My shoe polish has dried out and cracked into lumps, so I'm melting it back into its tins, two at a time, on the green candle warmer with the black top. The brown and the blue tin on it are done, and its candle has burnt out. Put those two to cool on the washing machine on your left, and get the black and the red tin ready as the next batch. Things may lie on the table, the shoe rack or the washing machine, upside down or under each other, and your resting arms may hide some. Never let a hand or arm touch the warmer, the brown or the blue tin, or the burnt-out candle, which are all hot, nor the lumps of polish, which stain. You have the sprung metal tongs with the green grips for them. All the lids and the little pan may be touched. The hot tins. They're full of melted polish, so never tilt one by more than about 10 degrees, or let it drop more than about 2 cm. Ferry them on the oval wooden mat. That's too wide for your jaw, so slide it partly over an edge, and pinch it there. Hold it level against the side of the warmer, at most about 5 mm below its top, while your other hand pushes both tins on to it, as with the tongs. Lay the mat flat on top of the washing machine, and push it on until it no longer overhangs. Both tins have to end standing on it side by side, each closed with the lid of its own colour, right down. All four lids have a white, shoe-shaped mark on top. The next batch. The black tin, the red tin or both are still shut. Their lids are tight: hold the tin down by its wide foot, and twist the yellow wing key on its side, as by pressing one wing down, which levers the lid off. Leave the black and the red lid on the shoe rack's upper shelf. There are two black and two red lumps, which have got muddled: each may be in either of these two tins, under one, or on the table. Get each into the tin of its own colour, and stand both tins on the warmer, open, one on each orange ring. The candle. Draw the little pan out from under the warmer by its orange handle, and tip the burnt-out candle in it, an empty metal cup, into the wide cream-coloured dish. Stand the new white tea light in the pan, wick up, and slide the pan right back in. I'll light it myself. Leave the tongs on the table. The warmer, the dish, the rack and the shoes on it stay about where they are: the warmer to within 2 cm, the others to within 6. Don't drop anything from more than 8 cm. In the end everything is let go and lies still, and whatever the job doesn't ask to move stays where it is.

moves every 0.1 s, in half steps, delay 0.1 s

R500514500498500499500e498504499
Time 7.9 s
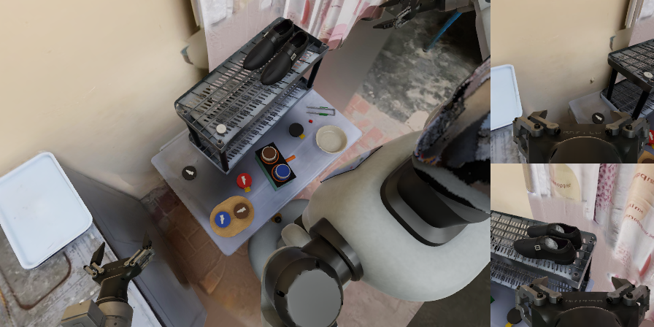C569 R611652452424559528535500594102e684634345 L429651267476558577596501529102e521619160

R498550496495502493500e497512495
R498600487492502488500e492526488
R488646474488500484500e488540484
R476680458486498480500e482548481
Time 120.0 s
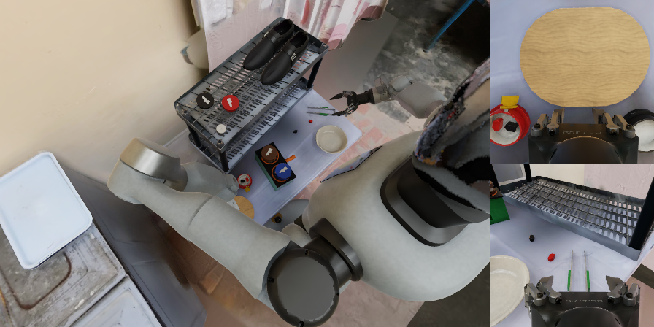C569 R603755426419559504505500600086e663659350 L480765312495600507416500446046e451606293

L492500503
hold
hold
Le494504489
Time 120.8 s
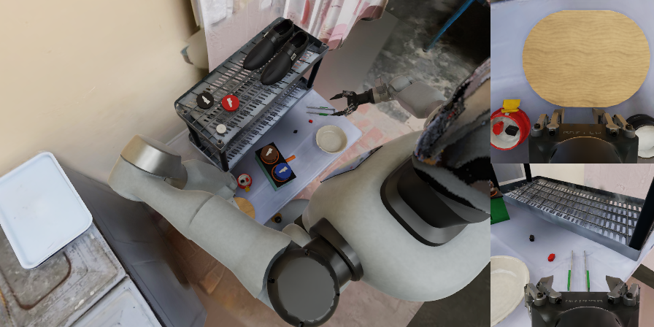C569 R603755426419559504505500600086e663659350 L480765311498600504415500448046e452605295

L522498496498514499500
L525498496498516499500
L527498494498518499500
L528498495498518499500
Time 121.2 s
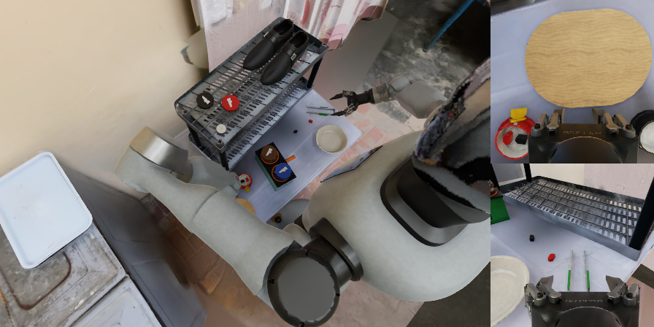C569 R603755426419559504505500600086e663659350 L485765311498600503409500458046e455605299

L526500491500518500500
L529500491500520500500
L529498491498516499500
L526498488498516499500e500508500
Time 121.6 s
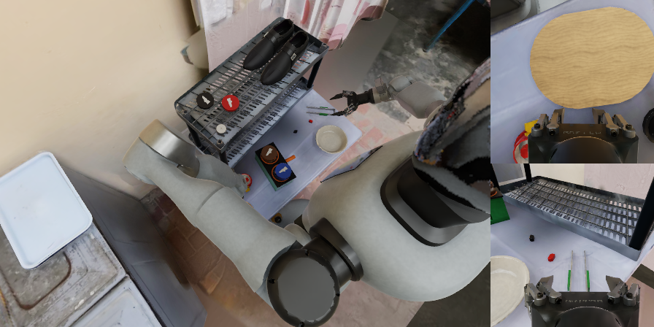C569 R603755426419559504505500600086e663659350 L490765310499600504405500470046e458605302

L527500487500520500500e500510497
L529500488498516499500
L532498488498516499500
L529498488500520500500
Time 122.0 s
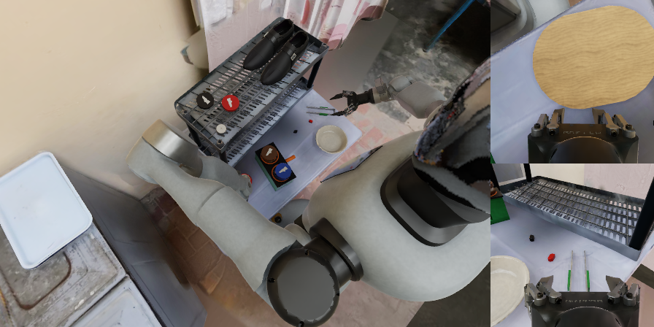C569 R603755426419559504505500600086e663659350 L494765309499600504402500480046e459606303

L526500486498518499500e498510496
L526500483498518499500e492512491
L527500484498518499500
L529498485498516499500
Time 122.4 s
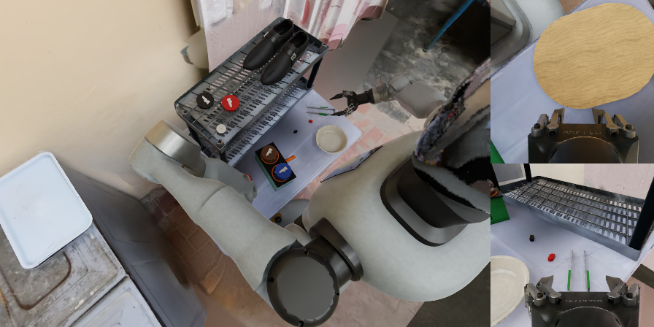C569 R603755426419559504505500600086e663659350 L499765306499600504400500495046e460608304

L524498484500516500500
L521500482500516500500e495512493
L526500480498516499500e491514486
L518498486498508499500
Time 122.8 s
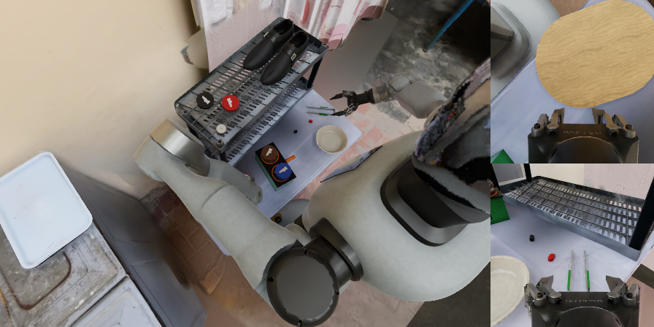C569 R603755426419559504505500600086e663659350 L502765304499600504400499507046e461609305

L516498490498510499500
L515498489498512499500
L518498486498512499500e494510492
L516500485500512500500e491512486
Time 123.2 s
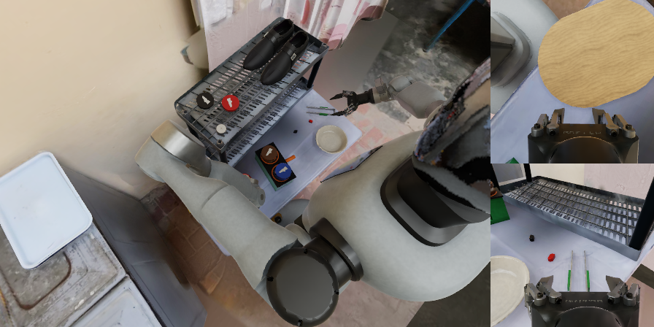C569 R603755426419559504505500600086e663659350 L505765302500600503401499515046e461610304

L516500488498508499500
L515498489498508499500
L512498492501508498500
L511498491500508500500e494506492
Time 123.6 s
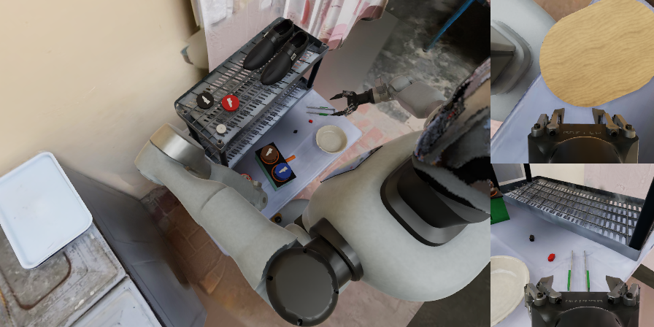C569 R603755426419559504505500600086e663659350 L507765300500600504402499520046e460612303

L509500489498506499500e492508491
L511498491500506497500
L511498491500506500500
L509498489500506500500
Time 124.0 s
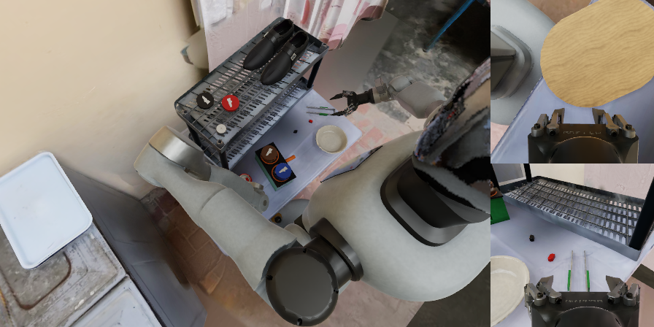C569 R603755426419559504505500600086e663659350 L508765299500600504403499525046e460613303

L511500491498506499500
L508500491498506499500e494506492
L509500492498508499500e492508491
L511498491500506500500
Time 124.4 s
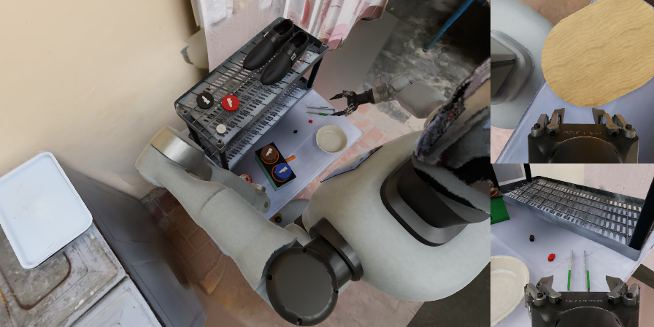C569 R603755426419559504505500600086e663659350 L509765298501600503404500529046e460614303

L512498492500506500500
L511498494
L504498495
L503498497
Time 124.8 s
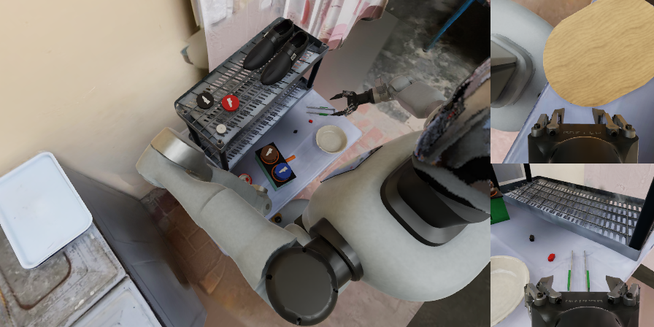C569 R603755426419559504505500600086e663659350 L510765297500600503405499532046e460614303

L503498497
hold
hold
hold
hold
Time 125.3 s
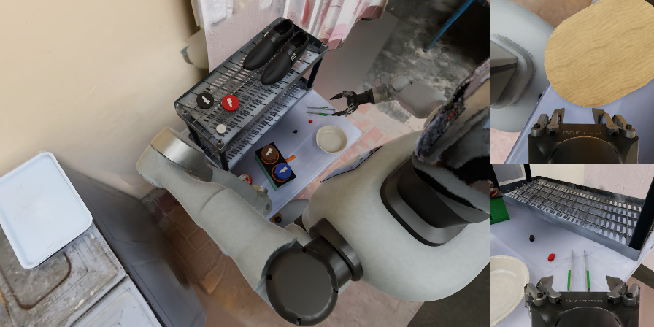C569 R603755426419559504505500600086e663659350 L511765296501600503405500532046e460614302

hold
L492500503
L485500505500496500500
L478502507500490500500
L475502507500488500500
L475500507502490501500
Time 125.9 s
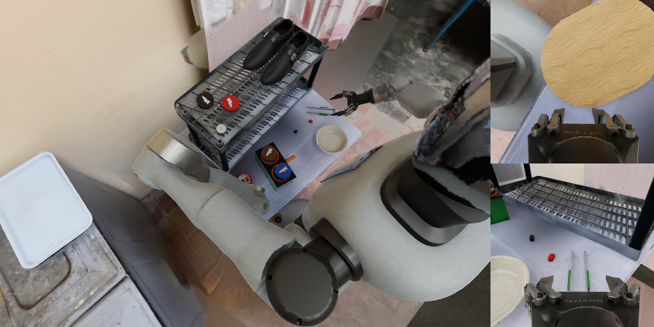C569 R603755426419559504505500600086e663659350 L507765297501600502404500528046e458613301

L476500509502490501500
L482502500500490500500
L488502495501492498500
L491502489500494500500
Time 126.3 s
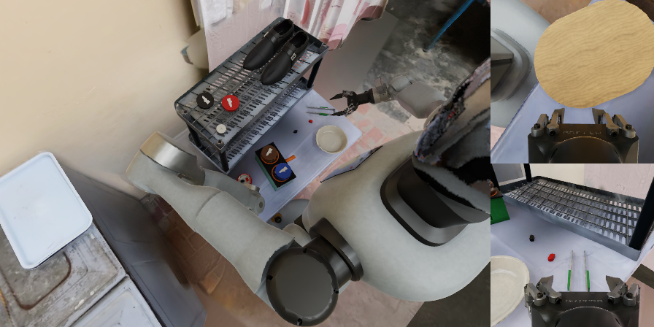C569 R603755426419559504505500600086e663659350 L504765297500600503403500522046e456612299

L493500486500494500500
L498500490
L499502489
L502502489
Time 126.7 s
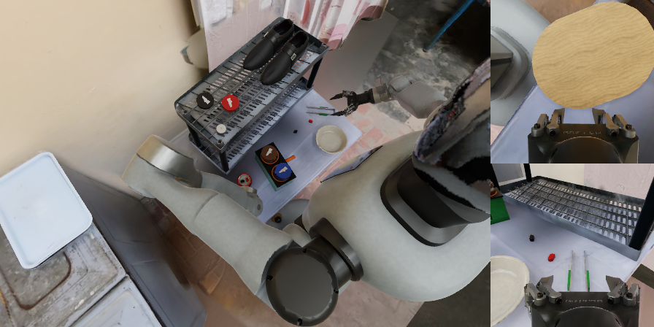C569 R603755426419559504505500600086e663659350 L503765295500600504402500520046e455612297

L503500487e506500508
L503500487e508500509
L504500490
L502500491
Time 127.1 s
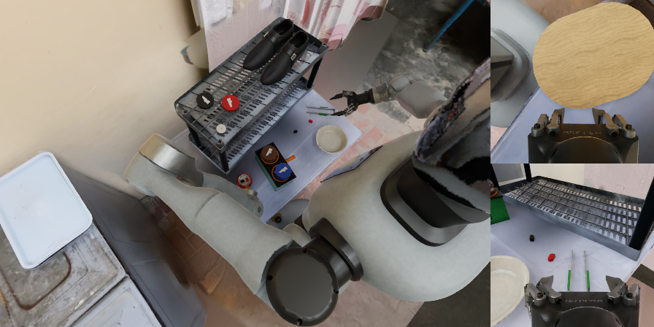C569 R603755426419559504505500600086e663659350 L503765293500600503402500519046e456612298

L504500490
L502502491
L504502490
L502500489
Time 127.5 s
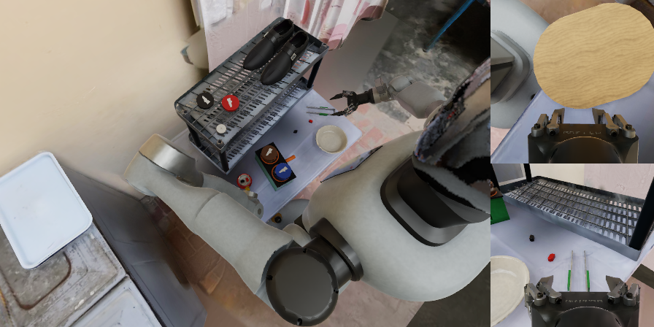C569 R603755426419559504505500600086e663659350 L503765292500600504402500520046e456613298

L502500489
L503502487
L502502491
L501500493
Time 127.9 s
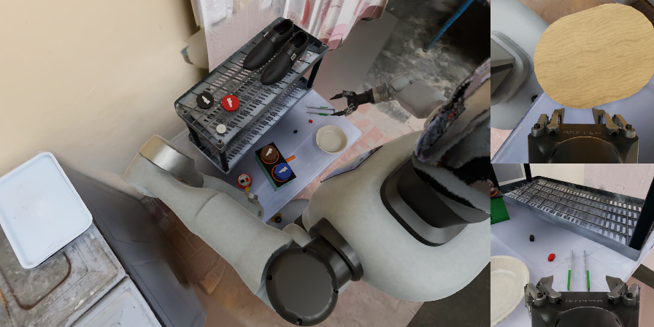C569 R603755426419559504505500600086e663659350 L503765290500600503402500520046e455613297

hold
hold
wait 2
L502490504
L501478508
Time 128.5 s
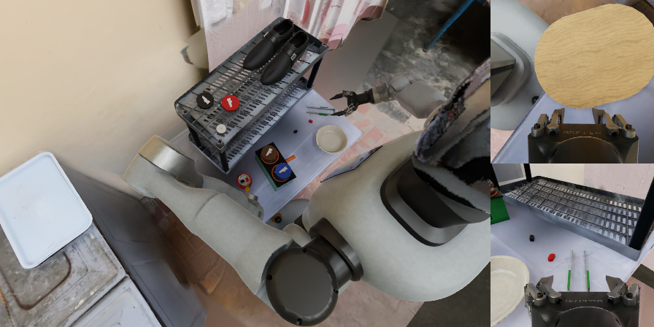C569 R603755426419559504505500600086e663659350 L504764290501600503402500519046e455612297

L499472507500498500484
L500470503500498500484
L501470498501498498489
L500470500
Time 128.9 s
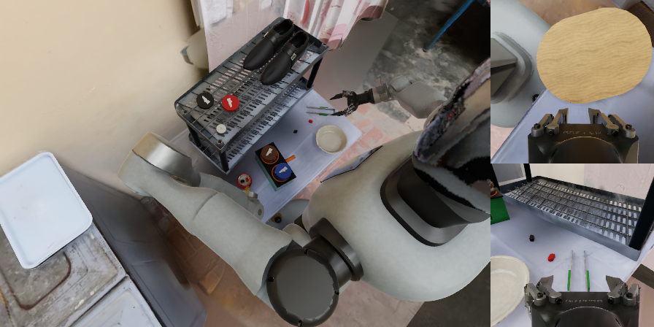C569 R603755426419559504505500600086e663659350 L503758291501600504402500518031e454607297

L498470499
L498470499
L497474492501496498500
L493476486503494497500
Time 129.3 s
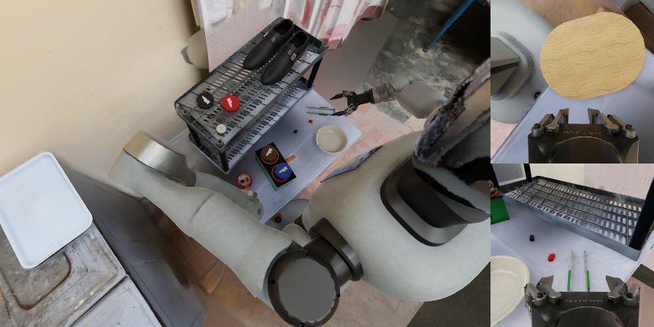C569 R603755426419559504505500600086e663659350 L503753290501600505401500517031e452602295

L490476484504494498500e492474488
L492476485504492498500e495474493
L495476485503494497500
L495474485503494497500
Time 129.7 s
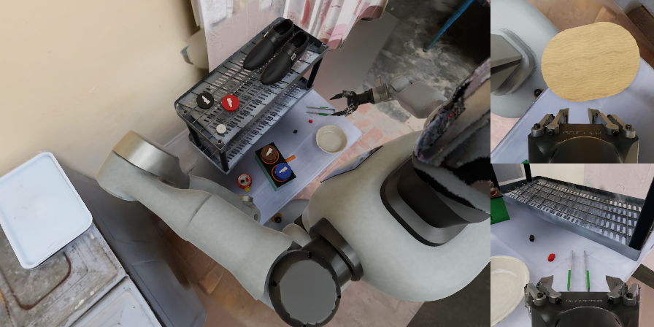C569 R603755426419559504505500600086e663659350 L501748287502600507401501512031e450597291

L492474485503494497500
L495480488503494497500
L494482489504494498500
L493478486505494497500
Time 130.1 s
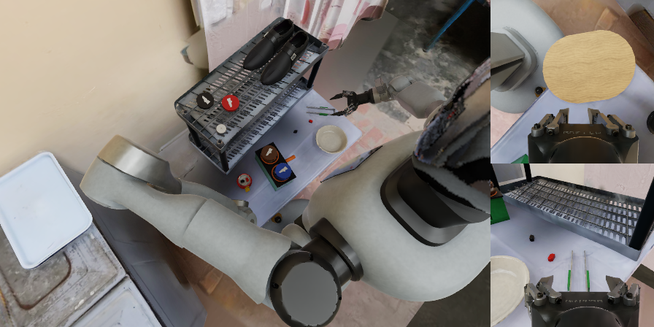C569 R603755426419559504505500600086e663659350 L499744285504599510400503508031e448593287

L492476482503492497500
L492476482503492497500e493474481
L493476486504494495500
L492478485503494497500
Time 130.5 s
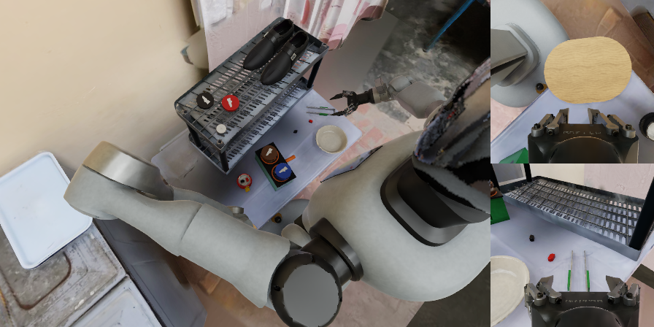C569 R603755426419559504505500600086e663659350 L497739281506599513400505503031e445588281

L491478486504492498500
L492478485505492497500
L496486489
L498494496
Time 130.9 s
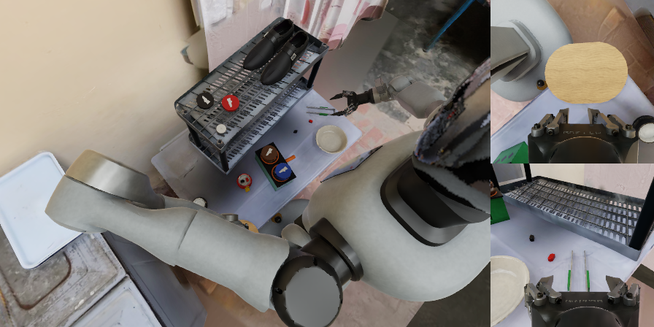C569 R603755426419559504505500600086e663659350 L495735279506599516400506498031e444584277

hold
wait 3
L499502502e498502499
L496504502501496498500e495502488
L489506504503490497500e488502471
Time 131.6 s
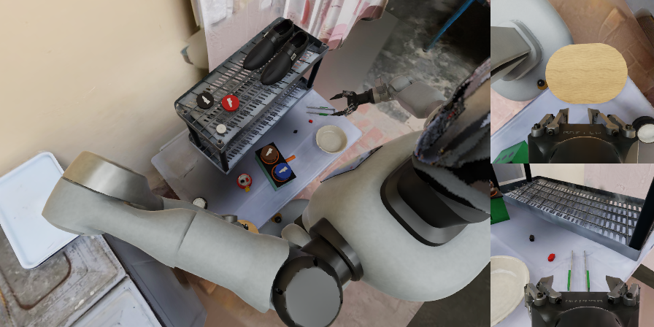C569 R603755426419559504505500600086e663659350 L496735279507598517400507498031e443584274

L480510504502484494500e483504453
L470514503504478493500e480504438
L463516502507474492500e479508423
L460518500508470491500e480512408
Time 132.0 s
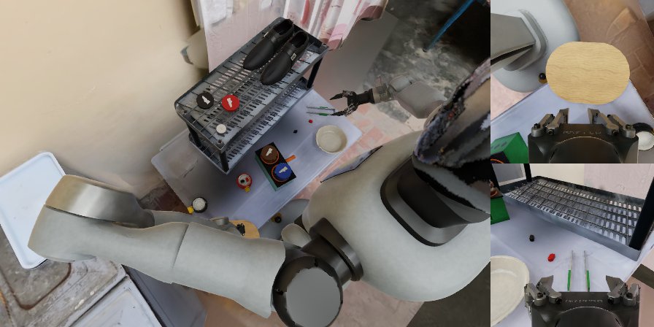C569 R603755426419559504505500600086e663659350 L492737279510597521402514484031e440585262

L456520499509466489500e484514393
L450520493512464489500e491516383
L447520488512462489500e499520374
L446522482513458488500e510524365
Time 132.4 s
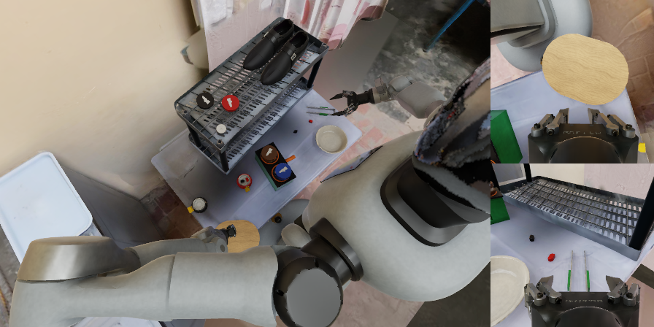C569 R603755426419559504505500600086e663659350 L485740278513594532411525461031e439589238

L448522478516456485500e522530360
L450524466518454486500e536534356
L452524461519454487500e550540358
L461522453520452486500e564542360
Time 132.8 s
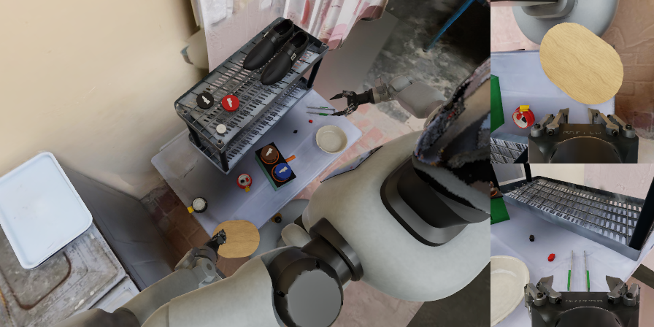C569 R603755426419559504505500600086e663659350 L477744273511587549432542440031e446596209

L467524447520452486500e579546364
L479524442520452486500e595552370
L492524442523452486500e610558378
L498524432523452489500e621554393
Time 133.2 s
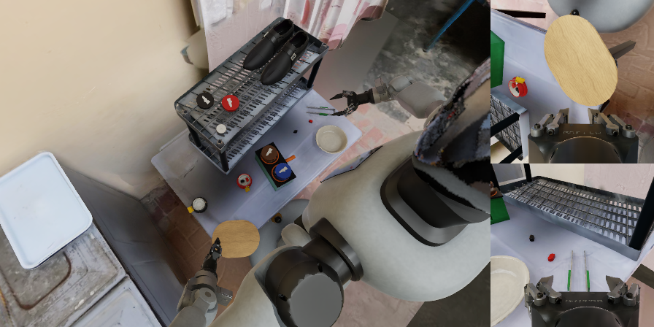C569 R603755426419559504505500600086e663659350 L474748263501576565461560430031e464606184

L512526438522452490500e627556409
L527524439522452490500e634556426
L537522445522456490500e636554441
L546522450522458490500e639552457
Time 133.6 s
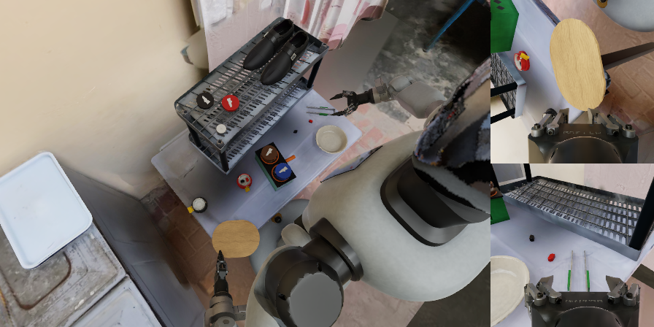C569 R603755426419559504505500600086e663659350 L480751253483564575489575434031e491617167

L555518458521458492500e637550471
L561516463519460493500e634544484
L565514472519464493500e626540496
L564512479518466495500e617536507
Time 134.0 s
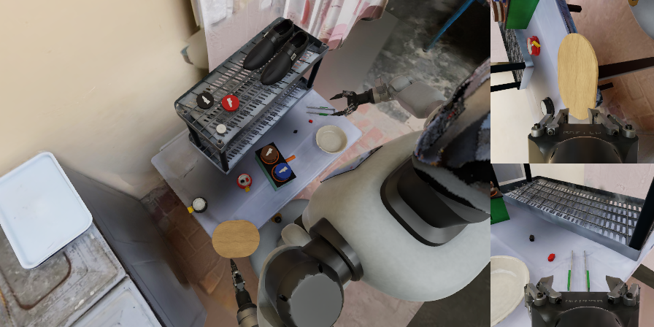C569 R603755426419559504505500600086e663659350 L493753247464552578510585448031e518626162

L566510486515468495500e609532513
L562506493512472495500e596526518
L554504496511476496500e582520519
L545502497510480498500e568518520
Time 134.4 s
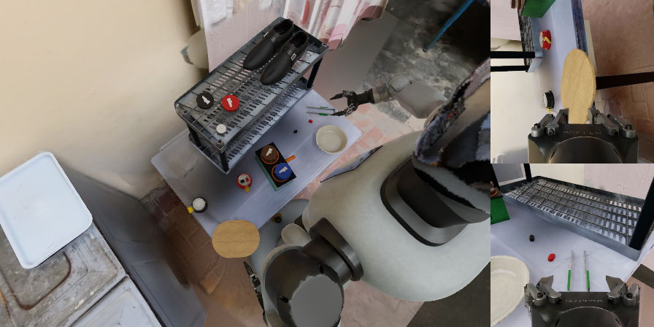C569 R603755426419559504505500600086e663659350 L506753247450545574522589461031e538632165

L538504499507484498500e554512518
L528504498504488498500e538508515
L515502498503492497500e522504508
L504504495e506500502
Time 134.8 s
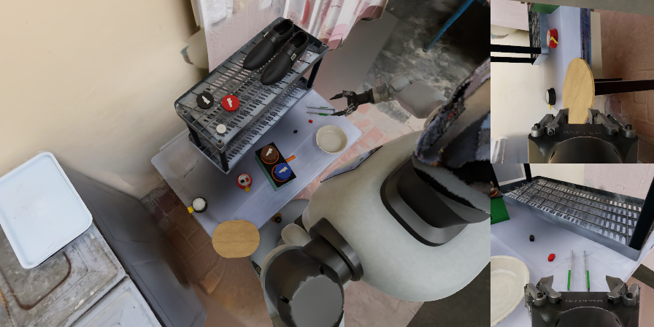C569 R603755426419559504505500600086e663659350 L512753248444542571526591467031e547634168

L501502496
L501502496
L501502496
L501502496
L501502496
L501502496
L500502497
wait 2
L497510500505500504500
L493520505509500508500
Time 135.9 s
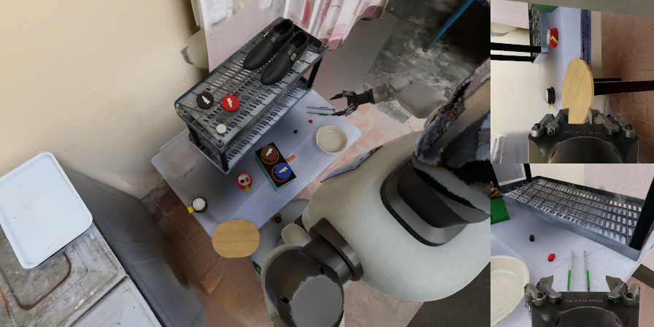C569 R603755426419559504505500600086e663659350 L512754247443540572526591469031e548637170

L493530508511500509500
L495532506511500509500
L496532505511500509500e487560533
L495532506511502509500e481560537
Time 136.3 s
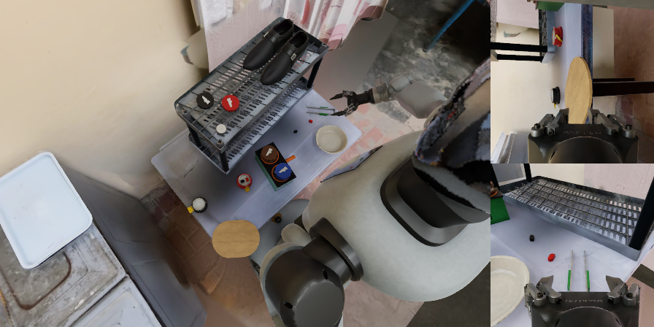C569 R603755426419559504505500600086e663659350 L510758250440529574519596478031e549646175

L497526503505502507500
L496522505503500505500
L494518510508500507500
L487518515508500507500
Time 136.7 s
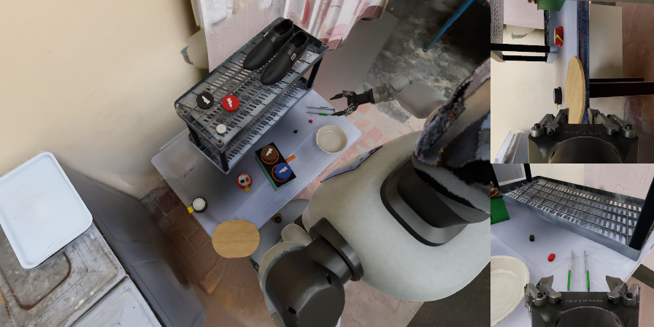C569 R603755426419559504505500600086e663659350 L508762252439522576514598483031e547655181

L493514508505500504500
L495508506e487516512
L491504511502502501500e483514507
L488500516503502503500
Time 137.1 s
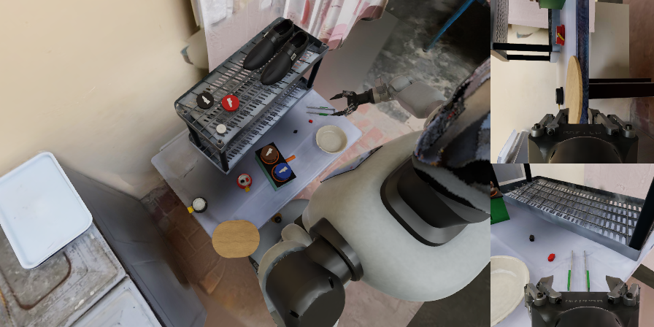C569 R603755426419559504505500600086e663659350 L507764253439519577512598485031e546659185

L488500514
L494502510503500503500
L495502509
L494502510
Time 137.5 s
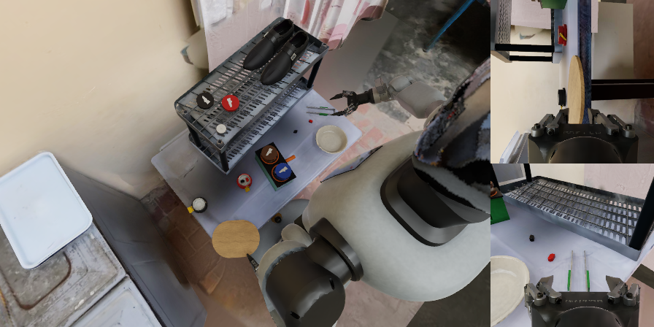C569 R603755426419559504505500600086e663659350 L505764256439516577510599487031e544661186

L493502508502500501500
L492500509
L492500509
L493500508503500500500
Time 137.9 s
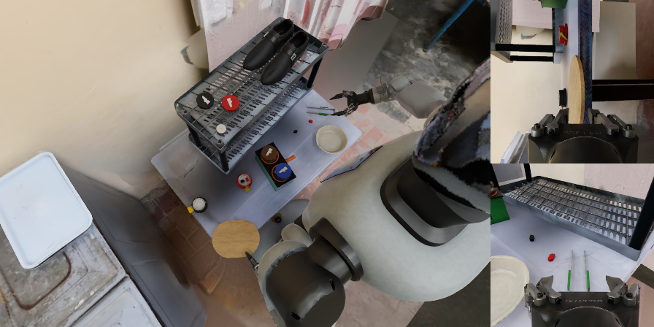C569 R603755426419559504505500600086e663659350 L504765257438516577510599488031e544663188

L492500509
L493500508
L495500506502500501500
L493500508e489510506
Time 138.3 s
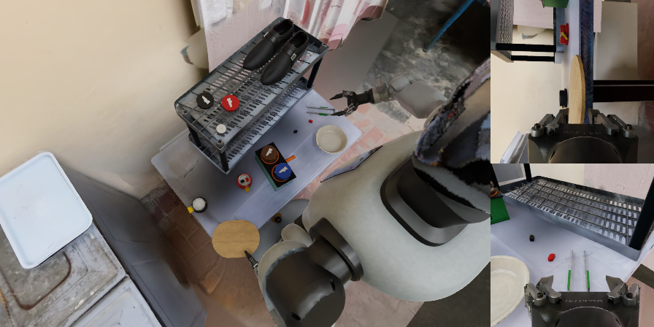C569 R603755426419559504505500600086e663659350 L503765258439514578509599489031e543663188

L492500509503500503500
L495500509
L493502508
L496502505
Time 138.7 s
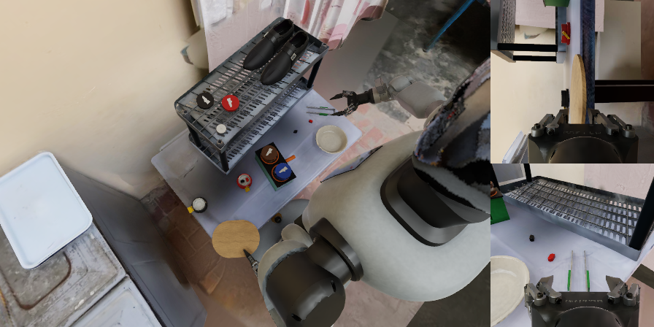C569 R603755426419559504505500600086e663659350 L502765259438513578508599490031e542665189

L496500505502500501469
L497500503502500501469
L500500503500500500480
L502506501498500499493
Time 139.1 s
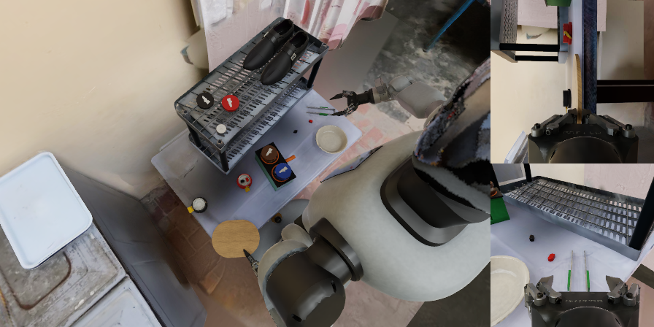C569 R603755426419559504505500600086e663659350 L501764260438511578507599491007e542665190

L500506500498500499493
L501506498498500499494
L501506498
L501506498
L501506498
L501506498
L501506498
L501506498
L500504500
L500504500
L500504500
L500504500
L500504500
L500504500
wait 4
L500492500
L499480502
L499470504
